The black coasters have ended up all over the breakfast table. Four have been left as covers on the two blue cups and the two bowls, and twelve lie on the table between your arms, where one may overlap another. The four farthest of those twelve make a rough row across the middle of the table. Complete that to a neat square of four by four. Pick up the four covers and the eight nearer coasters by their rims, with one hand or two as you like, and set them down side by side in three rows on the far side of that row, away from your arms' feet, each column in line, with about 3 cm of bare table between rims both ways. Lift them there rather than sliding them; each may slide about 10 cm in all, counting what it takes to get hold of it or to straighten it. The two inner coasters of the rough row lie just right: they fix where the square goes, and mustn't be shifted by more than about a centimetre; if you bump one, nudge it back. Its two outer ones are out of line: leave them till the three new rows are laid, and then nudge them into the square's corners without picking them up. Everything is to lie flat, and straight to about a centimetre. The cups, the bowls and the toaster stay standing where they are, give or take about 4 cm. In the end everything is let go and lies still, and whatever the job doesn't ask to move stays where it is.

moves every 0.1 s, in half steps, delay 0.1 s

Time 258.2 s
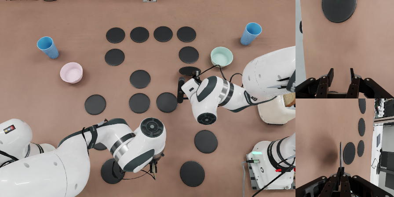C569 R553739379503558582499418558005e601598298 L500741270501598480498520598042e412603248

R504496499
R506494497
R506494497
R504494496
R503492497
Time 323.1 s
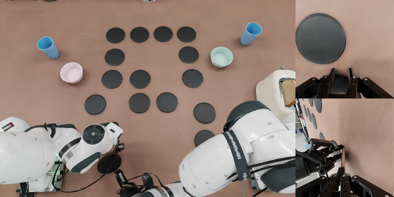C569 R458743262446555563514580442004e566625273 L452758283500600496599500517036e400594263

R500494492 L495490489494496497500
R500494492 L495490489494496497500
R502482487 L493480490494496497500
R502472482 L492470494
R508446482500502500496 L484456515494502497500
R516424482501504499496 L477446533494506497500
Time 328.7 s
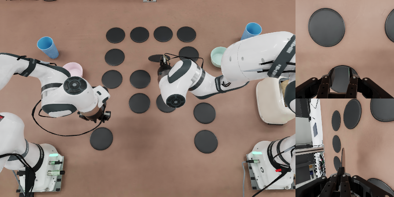C569 R512729393491558581501581442004e594606310 L438743317501600494600499499036e359592297

R510508571
R508518570501502499496
R507522565
R507526562503500497496 Le493504507
R503522550 Le491504508
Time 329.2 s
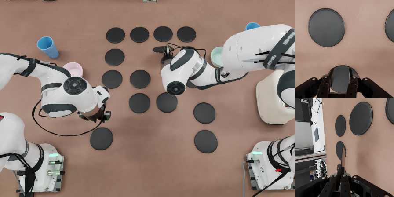C569 R517731407496558581500582442004e594609314 L438743317501600495600499499036e359592297

R498528538
R492530527503498500496
R491530522
R491528520
R490524518
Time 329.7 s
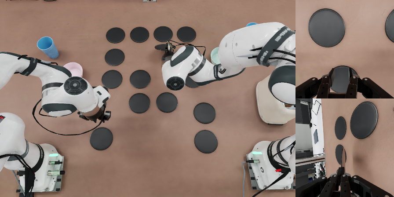C569 R519735412498558581500581442004e593612318 L438743317500600494600499499036e358593298

R491516514
R490516510
R489518505
R487520504503498503496
R487520504 Le491504508
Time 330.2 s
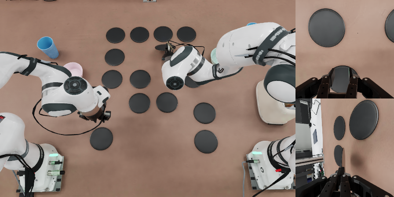C569 R519738413498558581501581442004e591614320 L438743317501600494600499499036e358593299

R487514504 Le491504508
R487508504504500504496
R489504503504500504496
R489502503504500504496
R490502501504500504496
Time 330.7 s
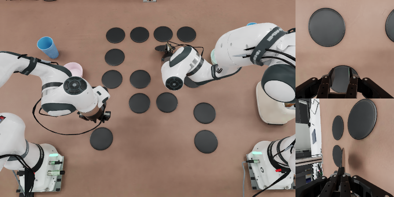C569 R519740413498558581501581442004e591616320 L438743317501600494600499499036e357593300

R490502501504498504496
R493502501
R496502501
hold
hold
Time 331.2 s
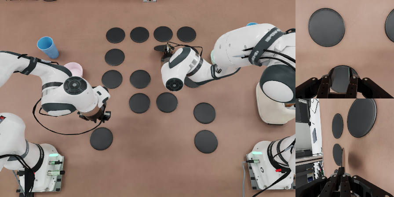C569 R518740413497557582500582443004e590616320 L438743317501600494600499499036e357593300

hold
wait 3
R504496490 L499506501
R508494482 L499514501
R509508483 L499532501
R510520485 L500548503
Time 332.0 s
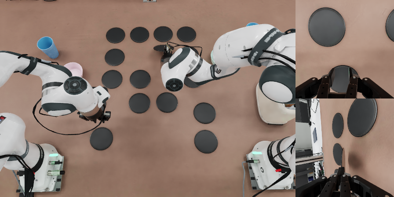C569 R517740413496557582500582443004e590617320 L438743316501600493600499500036e359593301

R512526489 L498562507
R510528490 L494570511
R509524492 L491560520508504503500
R506516494 L489546527513504502500
R504514496 L494524531513504502500e566494473
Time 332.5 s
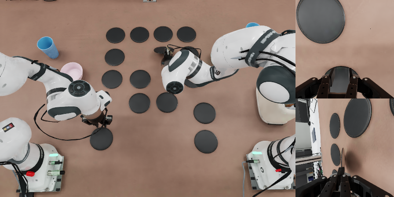C569 R518744412496556583500583444004e589618321 L438754314500599489600500501036e372593303

R506514497 L496508528511504500500e534494478
R506514497 L499500525509502497500
R506514497 L497498523509500497500
R506512497500500497518 L495498518506500497500
R507510496500500497518 L497498514506502497500
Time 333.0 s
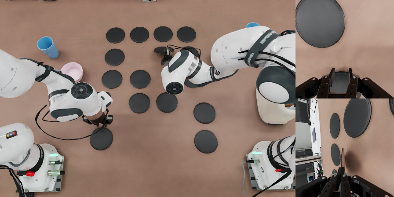C569 R518744412496556583500583444004e588618321 L438755316500600491600500500036e378593302

R507516487499502499518 L495498513507502499500
R505516479499502499508 L493498513506502500500
R502514473 L491500508
R501514469 L491500503
R504514466 L493502498
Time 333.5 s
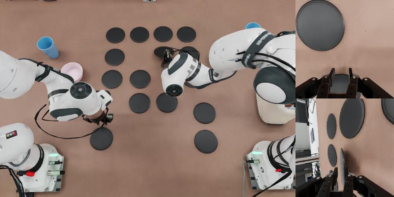C569 R518748410497557582501582443022e587619321 L438755318500600494600500500036e379593300

R507514463 L496502496
R507514463 L500500494
R507512463 L502500496
R505500459 L503500497e490504512
R505490456 Le488504514
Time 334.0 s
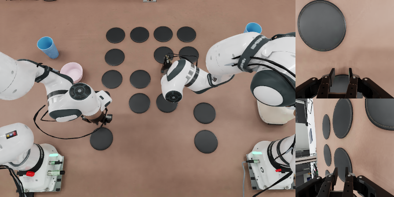C569 R519752404497557582501582443022e585620320 L437755317500600495600500499036e379592299

R507462452
R507436449 L503500497
R514434448501500501520 L504500496
R523440443499502501520 L506500494
R534456423496502504519 L507500493
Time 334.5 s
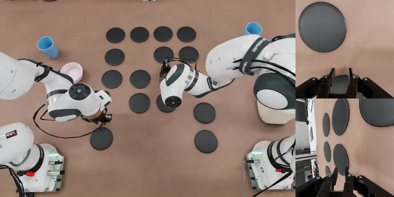C569 R516749398495556583501583444034e586617317 L437755318500600496600500498036e379592300

R541470403493502507507 L507500493
R538474412493504507500 L506500494
R538474406493502507500 L503500497
R538472403491502508500
R539472393491502508500 Le488504511
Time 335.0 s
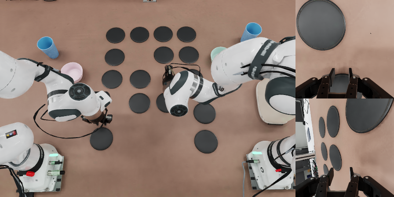C569 R519749385492559580497580440042e588612312 L437755317501600494600499499036e378593301

R535470415493500507500 Le490502510
R536470413493500507500
R536470410493500507500
R538472398491500508500
R533472416493500507500
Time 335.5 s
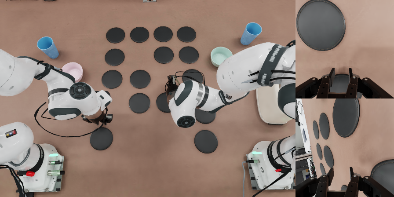C569 R522749368488563577493577436042e591607307 L437755317500600493600500499036e376593303

R526472412491500508500
R518472408491500508500
R514474401490500510500
R501474397490500510500
R490474396490502510500 Le491502508
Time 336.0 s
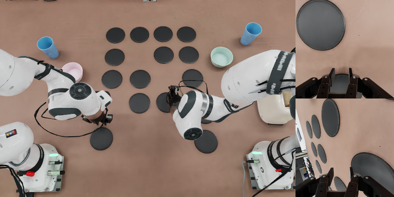C569 R521749355483565574490573433042e592604302 L437755317500600494600500499036e376593303

R483474401490502510500 Le490502510
R473476405490502510500
R468478409490502510500
R464478413490504510500 L504498499
R475478436493504507500
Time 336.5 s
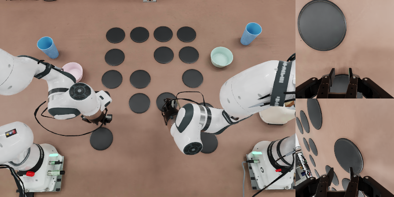C569 R514749338477568570486568428042e591603298 L437755317500600494600500499036e375594303

R470480437491504505500
R465482434490504504500
R458486424490504504500
R466490436491502503500
R463496433490502498500 Le490504510
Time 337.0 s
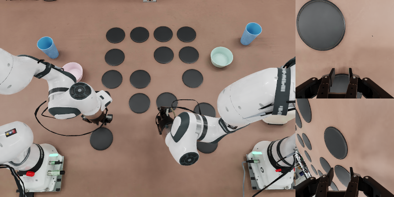C569 R505746326474570567483564426042e590603295 L437755317500600494600500499036e375594304

R462502431486502494500 Le491504511
R454504422483502491500
R462504437486500491500
R459506434486500488500
R458508430483500485500
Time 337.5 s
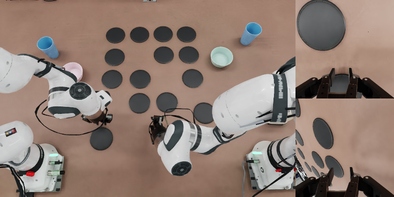C569 R498746315474574562482559422042e587605294 L437755317500600494600500499036e374594305

R451506420481498483500
R461504435483498485500
R455504435483498485500 Le491504508
R452504432482498484500 Le491504508
R444504426481498483500
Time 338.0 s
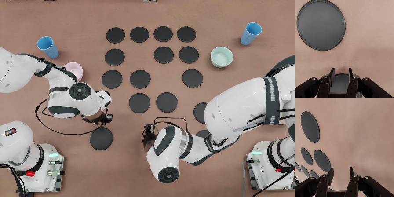C569 R490747304478581555485552416042e583609294 L437755317500600494600500499036e373594306

R430504429479496481500
R420504436479496481500
R416506444479496481500
R411506455476496481500
R406508462476496481500
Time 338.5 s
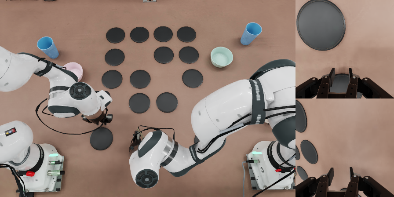C569 R476748295484587546490545411042e576616295 L437755317500600494600500499036e372595307

R402506469475496482500 Le491504508
R426504474481498485500 Le490504510
R424504473479498484500
R419502470476496484500
R406496468475496482500
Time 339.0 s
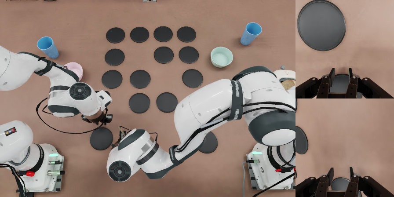C569 R462749293490592538493537408042e568627298 L437755317500600494600500499036e371595307

R423494471479496487500
R426500471478496488500
R431506469478496488500
R434504469476496487500 Le491504508
R438502470478496488500 Le490504510
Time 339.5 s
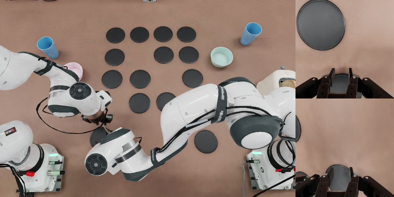C569 R449751292495595532495531405042e561639296 L437755317500600494600500499036e371596308

R454498472480496491500
R462500472482496492500e480564497
R470500474482494492500e483558500
R471498478483494494500
R468498486485494495500
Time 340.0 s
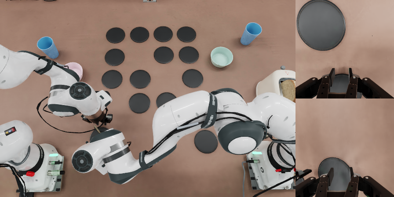C569 R444753289499597526495526404042e557650294 L437755317500600494600500499036e370596309

R469498491486494497500
R475494488489492497500 Le491504508
R482494484490492498500 Le490506510
R486496483490492498500
R490492484490494498500e498522507
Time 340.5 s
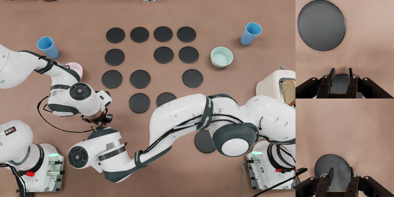C569 R441756290500597524495524403042e556656293 L437755317500600494600500499036e369596310

R489488486490492498500e498518507
R490484487490494498500
R489482491492494500500
R490480493492494500500
R492480491492494500500
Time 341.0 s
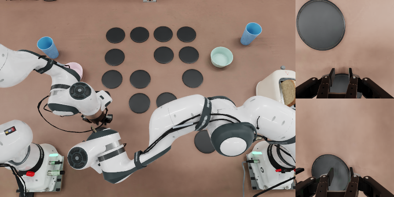C569 R441757289500597523496523403042e555658293 L437755317500600494600500499036e368597311

R493482493493494498500
R497488497494496500500
R499496499
R500502497
R502504496
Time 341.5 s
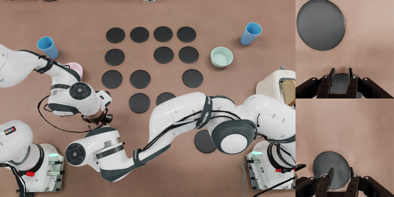C569 R440754288500598520498520402042e556658294 L437755317500600494600500499036e368597311

R502504496
R500502497
hold
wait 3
R499502496 L499510501
R500504494 L499518501
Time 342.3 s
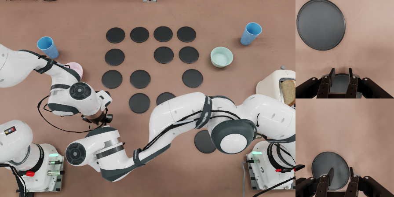C569 R440755288500598520498520402042e555658294 L437755317500600494600500499036e368597311

R502508493 L500522500
R503508494 L506518497
R502512496 L514512495
R501514499 L514510495
R501514499 L514508495499500493500
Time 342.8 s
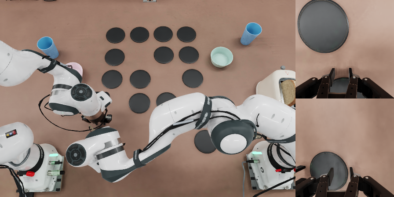C569 R440756287500598519499519402042e555659294 L436758318498600495600502499036e370598313

R500512500e500512508 L513508493497500494500
R501510501e501512510 L513508493497500494500e495512521
R501510501 L513506493e494512522
R504510504 L514506492497498494500
R506508506 L512508492
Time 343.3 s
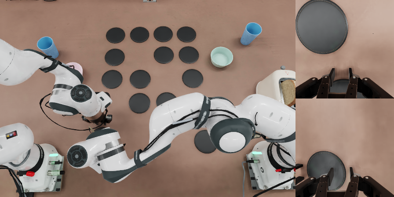C569 R439758286499598519501519402042e555660294 L436759318499600496600501499036e371599314

R506506506 L509508492
R504504504 L509506492
R504504504 L509504492
R504504504 L509504492
R504504504 L509504492
